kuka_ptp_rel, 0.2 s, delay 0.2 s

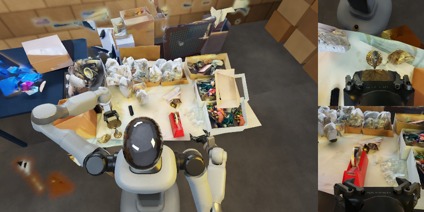R joints -121 72 72 135 19 -32 -38, 302 -345 180, 78 21 -58, 27 -96 2, 102. L joints 134 33 -77 -103 -5 -29 68, 387 274 164, -16 -5 -99, -35 94 1, 66. Camera -199 -39 1368, 52 -3 -86, -2 -100 2

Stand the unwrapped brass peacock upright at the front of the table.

L: PTP_REL {A1 2.82, A2 -0.28, A3 0.80, A4 -1.23, A5 3.50, A6 1.45, A7 -3.20}
L: GRIP(64.6)
